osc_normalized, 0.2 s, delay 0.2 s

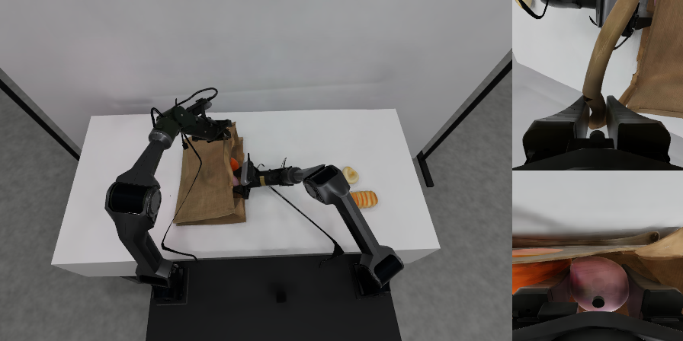R 364 139 46, 7 95 -31, -100 7 0, 52. L 420 133 280, 31 -52 -80, 1 84 -54, 16. Camera -144 33 1092, 47 0 -88, -2 -100 -1

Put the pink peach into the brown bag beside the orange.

[0.001, -0.002, -0.001, -0.001, -0.008, -0.001, -0.35, 0.000, 0.000, 0.000, 0.000, 0.000, 0.000, 0.82]
